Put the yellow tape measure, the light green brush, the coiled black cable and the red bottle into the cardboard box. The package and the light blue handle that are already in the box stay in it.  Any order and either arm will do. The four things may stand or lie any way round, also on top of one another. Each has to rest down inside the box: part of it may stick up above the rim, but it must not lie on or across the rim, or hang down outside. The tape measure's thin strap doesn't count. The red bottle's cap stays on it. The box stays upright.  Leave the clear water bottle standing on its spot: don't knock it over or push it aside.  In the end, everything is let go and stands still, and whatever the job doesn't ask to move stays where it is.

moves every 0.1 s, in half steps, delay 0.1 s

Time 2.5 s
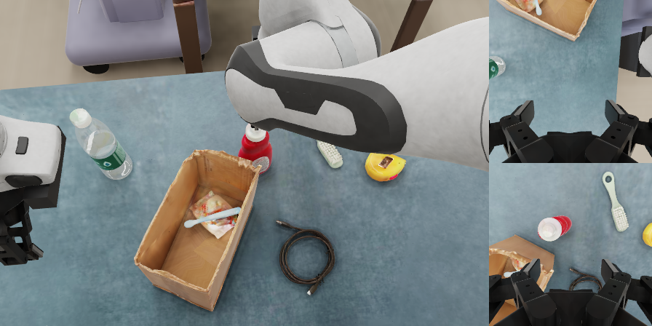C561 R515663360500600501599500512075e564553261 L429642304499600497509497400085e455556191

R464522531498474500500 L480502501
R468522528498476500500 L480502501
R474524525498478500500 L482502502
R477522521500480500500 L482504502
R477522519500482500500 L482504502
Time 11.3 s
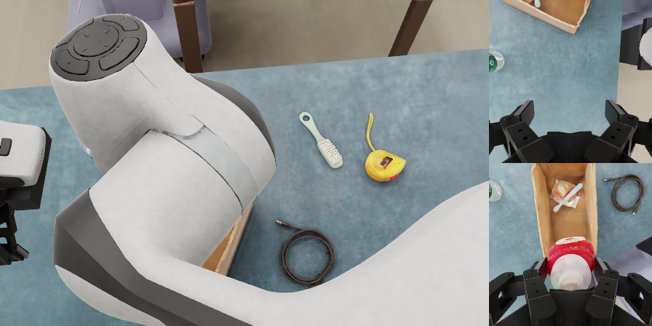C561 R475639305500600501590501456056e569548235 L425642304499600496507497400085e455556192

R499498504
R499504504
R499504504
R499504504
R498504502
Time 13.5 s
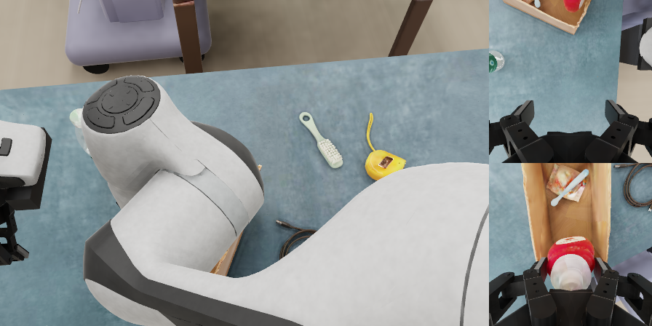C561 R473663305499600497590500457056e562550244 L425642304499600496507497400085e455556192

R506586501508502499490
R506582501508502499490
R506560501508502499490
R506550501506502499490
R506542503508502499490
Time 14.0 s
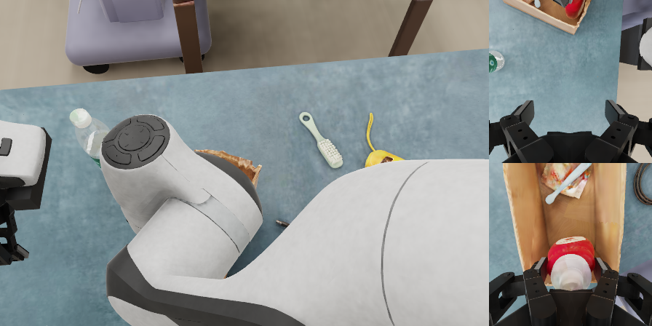C561 R473676304499600497590499457056e558551250 L425642304499600496507497400085e455556192

R508540503508502499490
R508538501508500499490
R508536499506500499490
R508532501506500499490
R508528501508502499490
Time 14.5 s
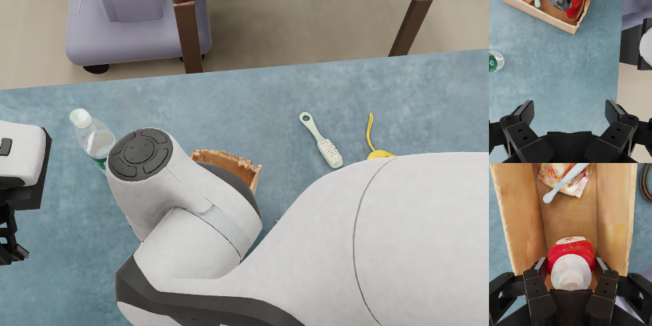C561 R473681304499600497590499457056e556553253 L425642304499600496507497400085e455556192

R508526501508502499490
R508526501508502499490
R508520499506500499490
R508516499506500501490
R508510501506500501490
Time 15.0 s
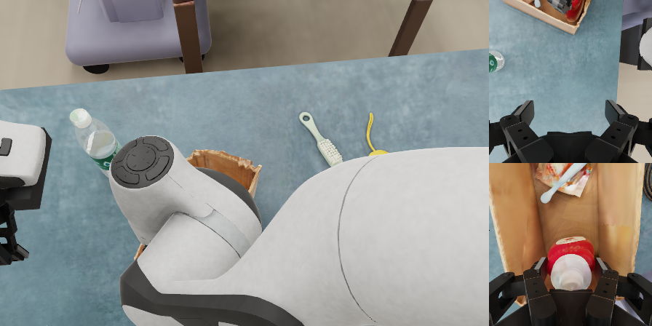C561 R473684304500600497590499457056e554553254 L425642304499600496507497400085e455556192

R508508501508500501490
R508506501508500499514
R508506499506500499512
R508504497506500499512
R506502497504500501506
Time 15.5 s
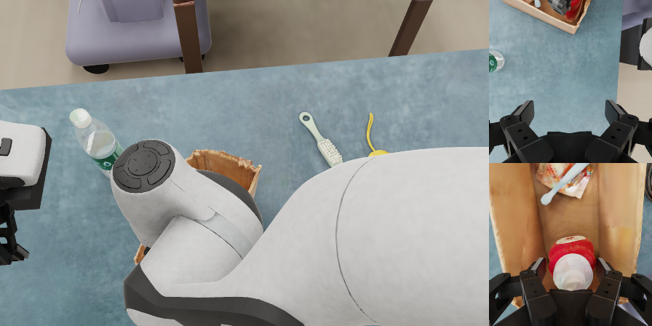C561 R473685305500600499590500457068e554553254 L425642304499600496507497400085e455556192

R506502497
R506500497
R504498497
R502496498
hold
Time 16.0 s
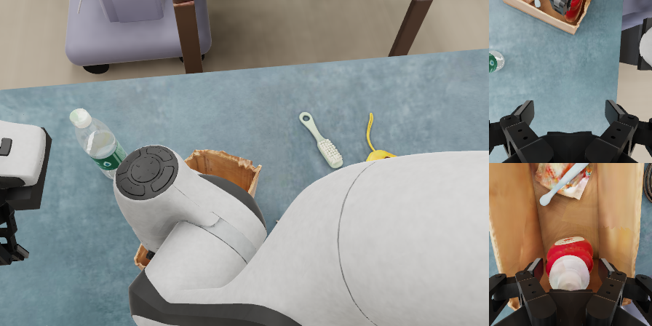C561 R474685304499600500590501457068e555553254 L425642304499600496507497400085e455556192

hold
hold
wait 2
R500458498
R503412496
R510372497498502498500
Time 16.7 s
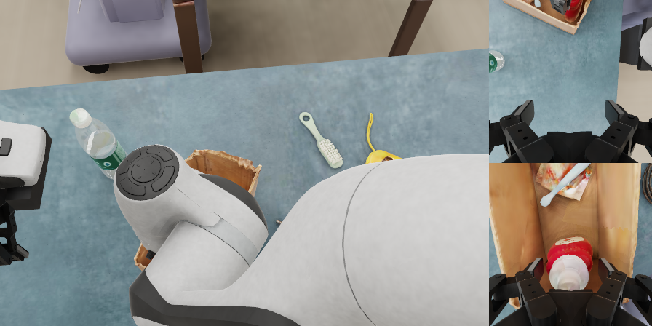C561 R474683304499600501590501457068e557552251 L425642304499600496507497400085e455556192

R514344498496502499500
R536364505490504503474
R557396512485506506474
R568432519483506506478
R581468525483508508486
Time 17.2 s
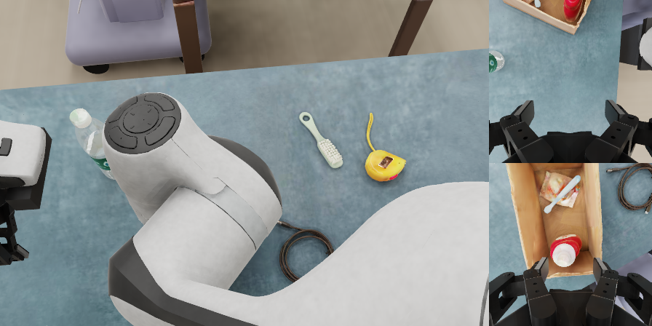C561 R480659306499600500588501452047e566549239 L425642304499600496507497400085e455556192

R588492524481508508500
R584504519483508508500
R584514517483508510500
R582520517483508510500
R575522514483506510500
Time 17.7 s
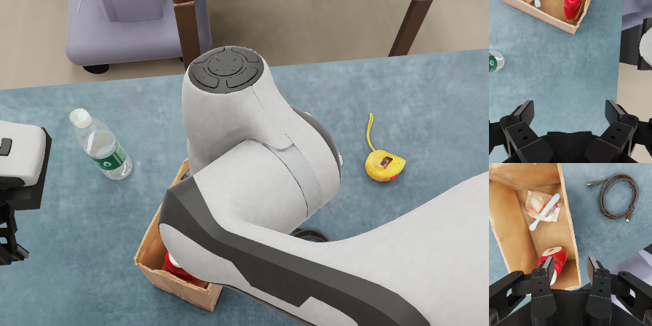C561 R496660313495600493584500446042e571548236 L425642304499600496507497400085e455556192

R573530514484506512500
R571538516484508512500
R563540514486508514500
R558550518486508514500
R554560521488508515500
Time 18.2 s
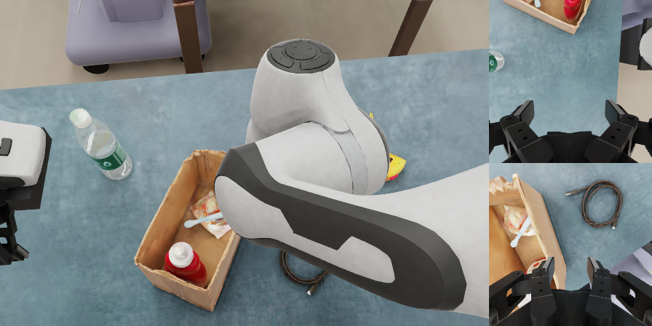C561 R510667316491598485580498440042e573548238 L425642304499600496507497400085e455556192

R545562522488508515500
R540574521488508515500
R535582523488510515500
R531580522488508515500
R525588522488508515500
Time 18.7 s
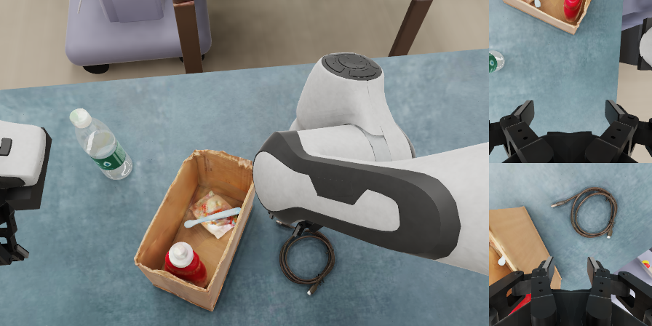C561 R520679318484597480576499435042e571549244 L425642304499600496507497400085e455556192

R521590521488508515500
R515588520490508513500
R510568517493506509500
R504558517495506509500
R498550516495504509500
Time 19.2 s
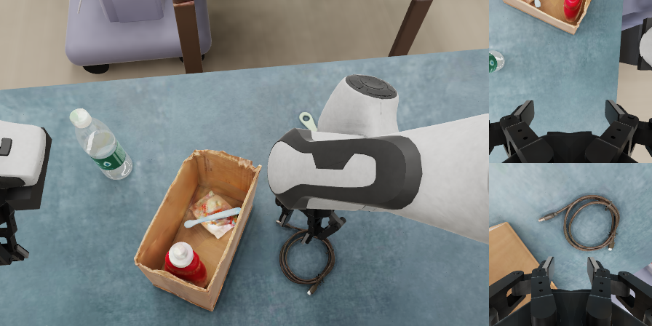C561 R524692319479594475572498431042e568551255 L425642304499600496507497400085e455556192

R496544518497504510500
R496542518497504510500
R495538520497504510500
R495534520497502508500
R495530522497502508500
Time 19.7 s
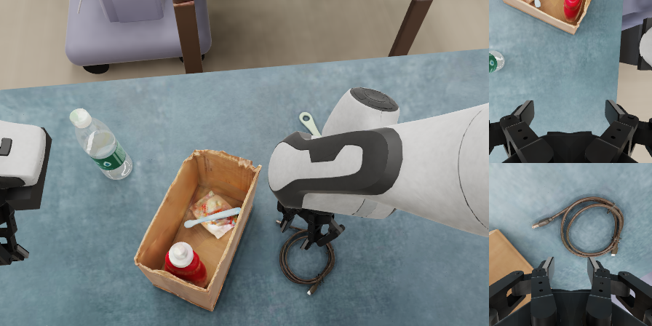C561 R525698318476593474571498429042e565552260 L425642304499600496507497400085e455556192

R495528522499502508500
R493528521499502508500
R493526521499502508500
R493520521499502508500
R493516521499500506500
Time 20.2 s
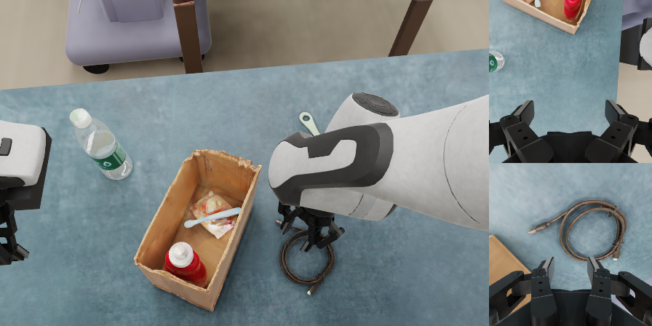C561 R525701319474593473570498428042e564554263 L425642304499600497507497400085e455556192

R493512521499500506500
R491510519501500506500
R493510519501500506500
R494510517501500506500
R494508515
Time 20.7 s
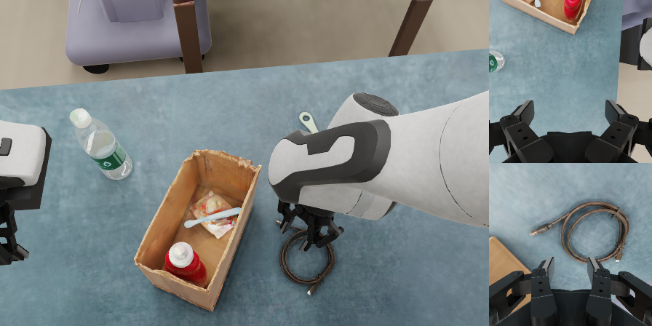C561 R525702320473592473570499428042e564554265 L425642304499600497507497400085e455556192

R496508512
R497504508
hold
hold
hold
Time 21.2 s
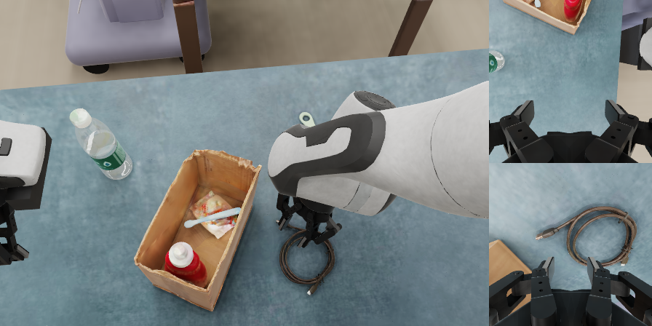C561 R524703322472592473570500428042e563555267 L425642304499600497507497400085e455556192

R501496496
R501498496
R501498496
R501498496
R501498496
R501498496
R501498496
R501514496
R501526496
R501536496
R500542498
R500540498498502498500
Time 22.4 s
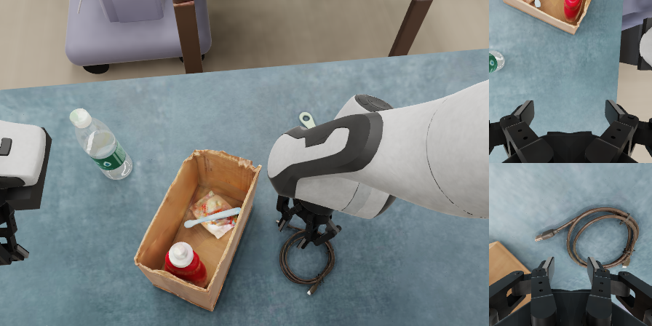C561 R524706321471592474569501428042e562556268 L425642304499600497507497400085e455556192

R498536500
R497532504
R497530506
R495530507
R495524507
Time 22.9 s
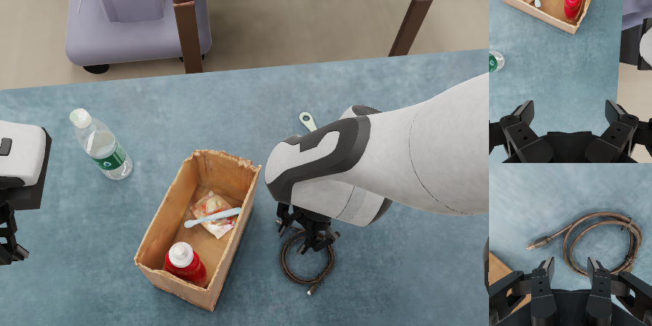C561 R525710320472592474569500427042e561558271 L425642304499600497507497400085e455556192

R495520509
R495514509
R494510511
R494508511
R495508509
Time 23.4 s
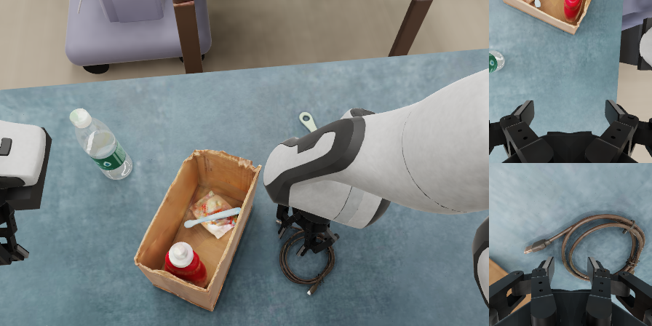C561 R525712320472592473569500427042e560559273 L425642304499600497507497400085e455556192

R497508508
R499508506500500502460
R499506504500500502460
R500504502500500500461
R500500500500500500471
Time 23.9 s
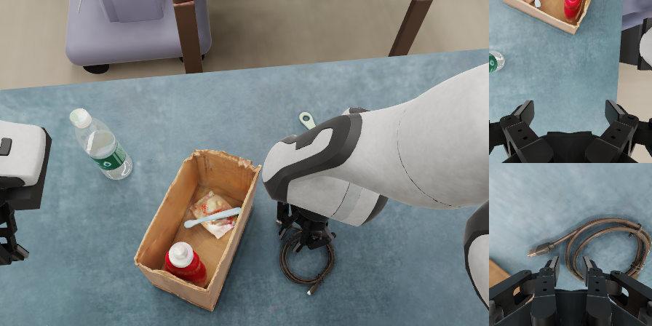C561 R524713321471592473569500427021e560560274 L425642304499600497507497400085e455556192

R500498498500500500479
R500496498500500500486
R500496498500500500486
R500496498500500500486
R500496498
R500496498
R500496498
R502496498
R502496498
R502496498
R502496498
R500448498503510496490
R500400500505518495490
R500356498508532489490
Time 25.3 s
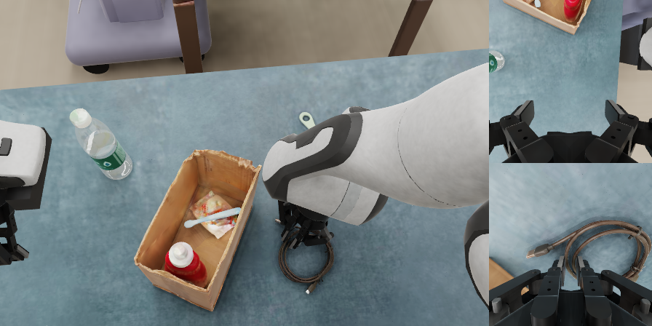C561 R524710323471592475566501425014e562558270 L425642304499600497507497400085e455556192

R501326490510540485490
R503316480510546483490
R504318472509550481490
R502324470507552479490
R500332472505552478490
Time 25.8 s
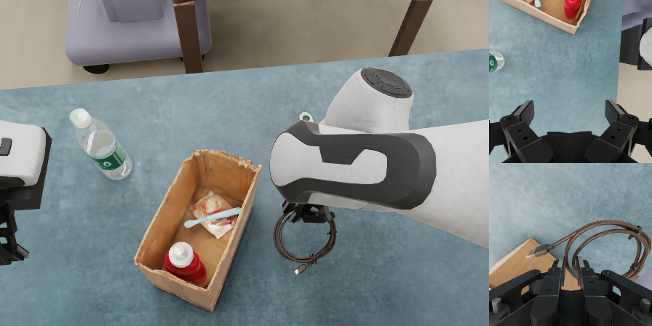C561 R522679326475596489543501410014e571549245 L425642304499600497507497400085e455556192

R489340480505554476490
R481346489503554476490
R459398503501550476490
R439446516501544478490
R435490520499538480490
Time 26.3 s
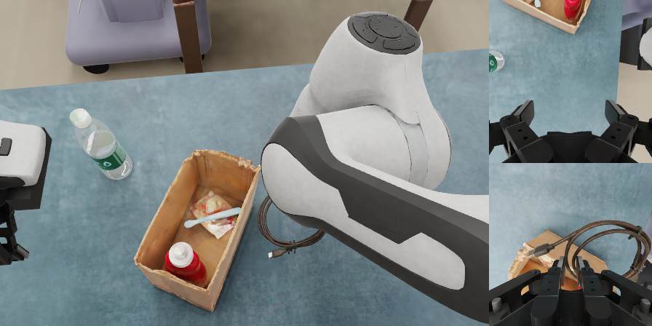C561 R514653325483599501513503401014e576549227 L425642304499600497507497400085e455556192

R432528523494534481490
R431548531492534481490
R430558539494534483490
R421554544496534483490
R419544544496532485490
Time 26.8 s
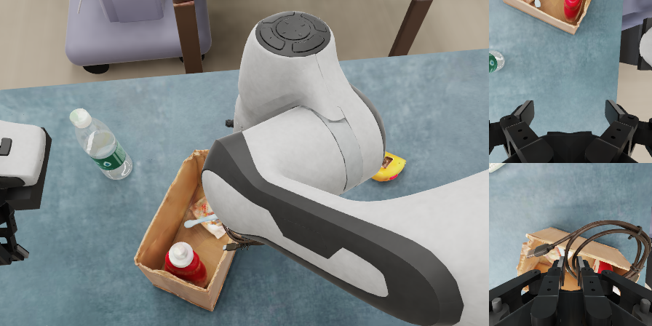C561 R502658327493600501493501400014e569549236 L425642304499600497507497400085e455556192

R422534542496528487490
R432524539497524490490
R432500539496532485490
R428476537494540481490
R446474529494532483490
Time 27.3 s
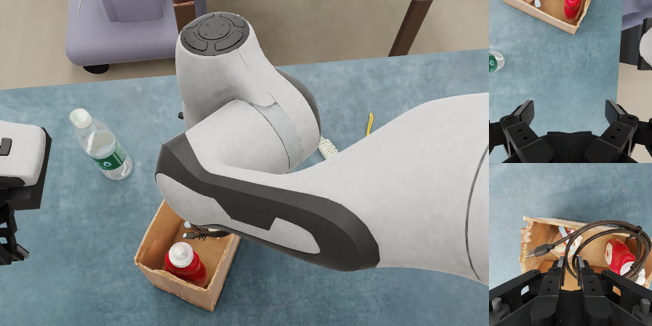C561 R489661332500600500474500403014e563550249 L425642304499600497507497400085e455556192

R461480521498520488490
R482496514497512492490
R497504508497506492490
R503506504499504492490
R503504504499504492490
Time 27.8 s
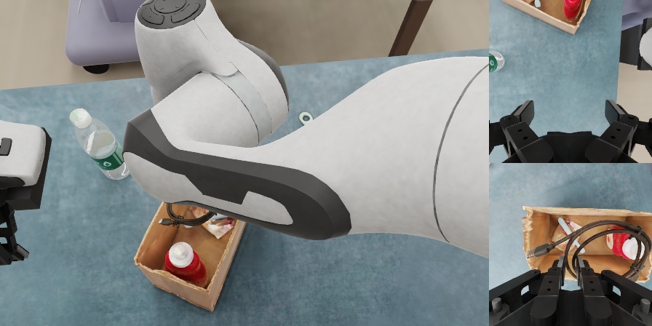C561 R484658334502600498467499406014e561552255 L425642304499600497507497400085e455556192

R499502504501502494490
hold
hold
R499530504
R501560506
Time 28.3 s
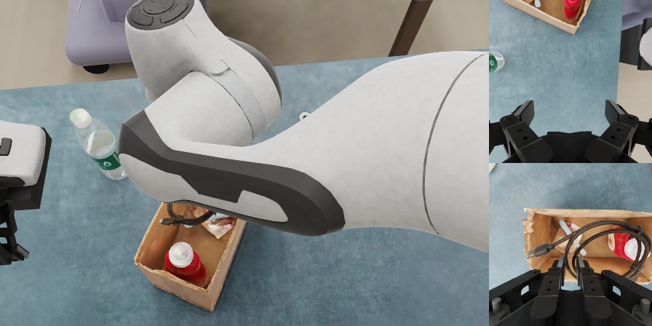C561 R484659334505600499466500406014e559553258 L425642304499600497507497400085e455556192

R501582506
R497600506
R497606504
R500602500
R500600500
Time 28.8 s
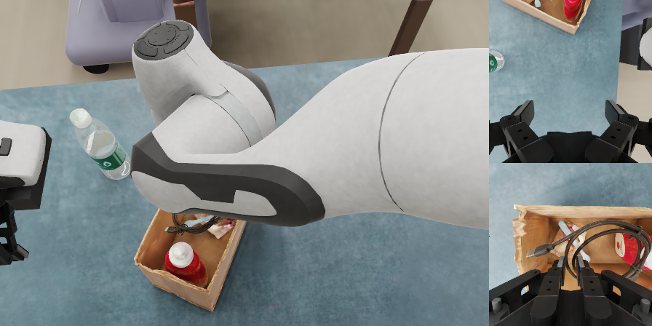C561 R484675335507600497466500406014e557556265 L425642304499600497507497400085e455556192

R500598498
R500590498
R500566498
R500556498
R500544500
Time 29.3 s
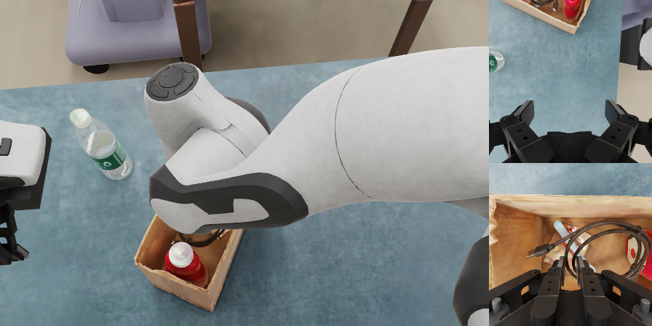C561 R484691335507600497466499406014e553561273 L425642304499600497507497400085e455556192

R500540500503500504490
R502536498
R502532498503500504490
R500526498503500504490
R500522498505500505490
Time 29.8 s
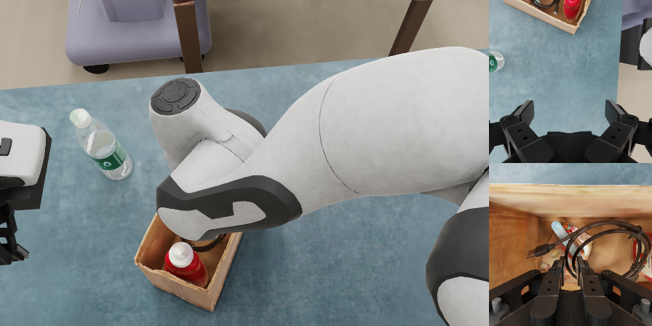C561 R484698335508600496466499406014e551563276 L425642304499600497507497400085e455556192

R500520500505500505490
R500520500505500507490
R500518498503500506490
R500512498503500506490
R502506498503500504490
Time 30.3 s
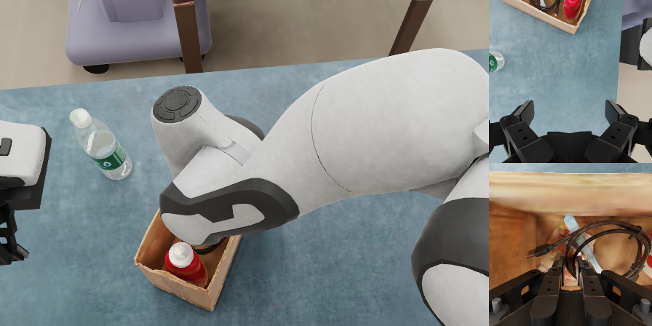C561 R484701335507600496465499406014e550565278 L425642304499600497507497400085e455556192

R500500498503500504514
R500498498503500504514
R500498498503500504514
R502498498503500504506
R504498497
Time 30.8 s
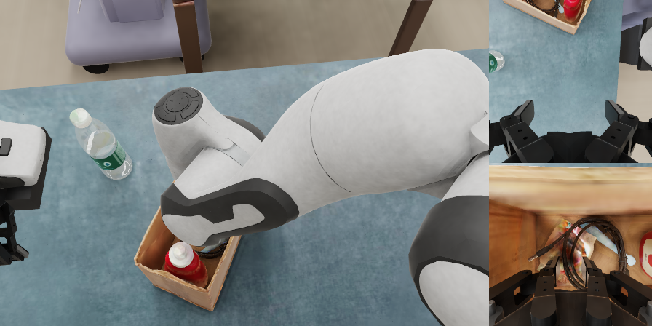C561 R483702335506600497465500406029e550565278 L425642304499600497507497400085e455556192

R506496497
R506494497
R504492499
R502492498
R502496500
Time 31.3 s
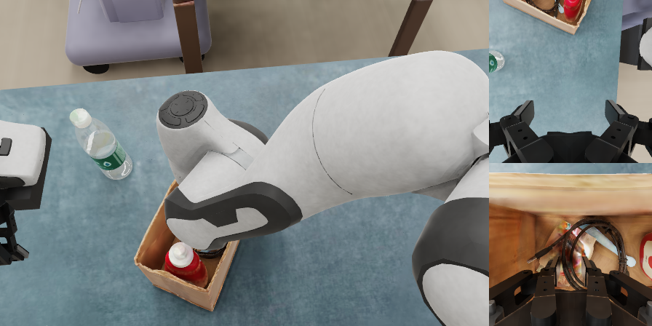C561 R484702335505600498466500406028e551564278 L425642304499600497507497400085e455556192

hold
hold
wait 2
R498454500500500502500
R498408500501500504500
R501364496501500506500
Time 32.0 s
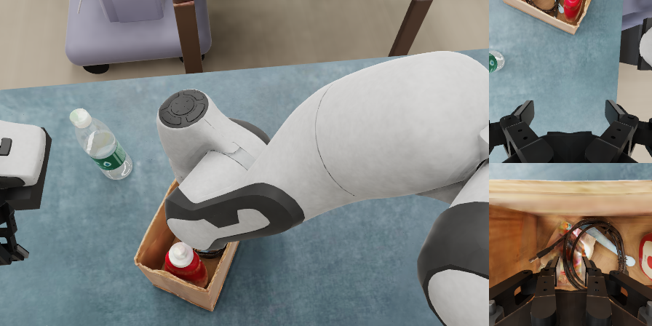C561 R484698335504600500465501406028e552562274 L425642304499600497507497400085e455556192

R505336491499498506500
R518332488
R528342486499498504500
R553398495497500504540
R576450502496500501540
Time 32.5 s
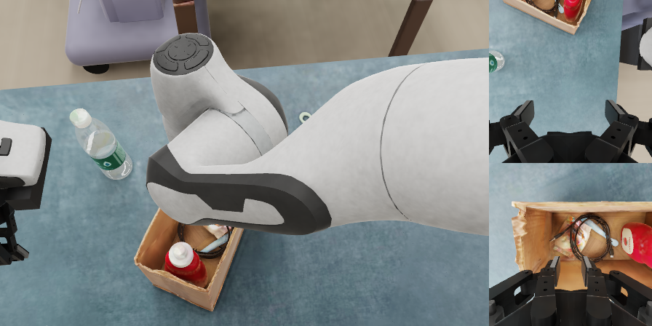C561 R485669337500600503464502407031e559554261 L425642304499600497507497400085e455556192

R590492506494502499540
R595516511492502499540
R595522515494504501537
R585518515496504501529
R582516519497504504520
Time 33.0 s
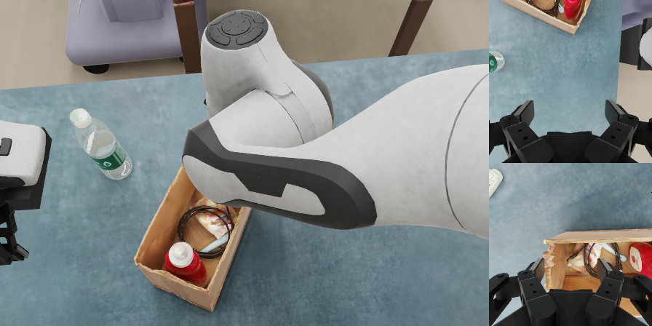C561 R503670341502600501461501408073e564551255 L425642304499600497507497400085e455556192

R582516519497502504512
R578516519497502504500
R580518521499502504500
R580520521499504504500
R576522520
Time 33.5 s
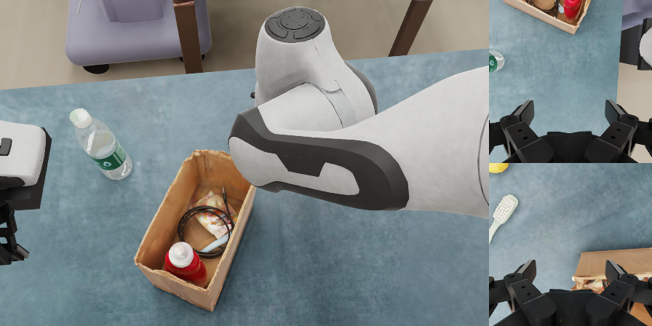C561 R519674346502600501458501409085e566551255 L425642304499600497507497400085e455556192

R578524521499504504500
R578524523
R576524522499504504500
R575528524
R577532526497504504500
